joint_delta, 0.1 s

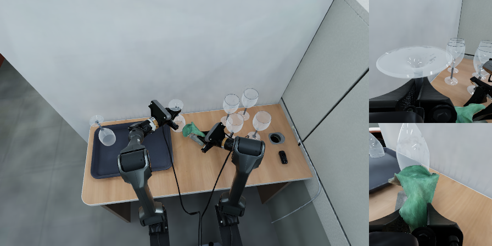R joints -23 111 -37 -79 -59 24, 368 -91 65, 61 68 -41, 74 -67 -1, 25. L joints 5 108 -61 81 -63 -49, 442 14 199, 54 -82 -18, -84 -55 0, 7. Camera -173 26 1047, 54 -4 -84, -11 -99 -3

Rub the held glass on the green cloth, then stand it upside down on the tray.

R512495510528520493475 L524494510441524532493
